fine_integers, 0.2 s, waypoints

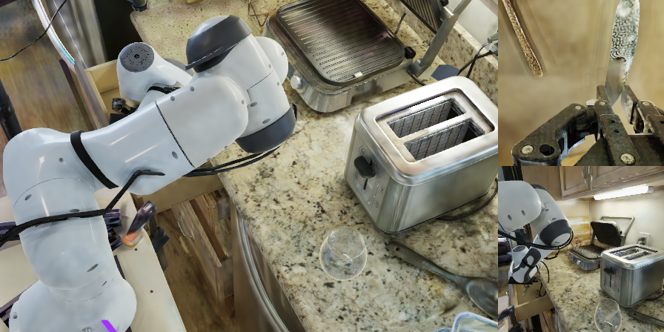R 234 512 -124, 1 37 -93, -91 38 14, 20. Camera 47 -547 1052, 25 55 -80, 91 -42 0
23359,51226,-12427,-15702,24251,4599,1998

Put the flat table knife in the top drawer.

23001,52006,-13962,-15555,24304,4679,22
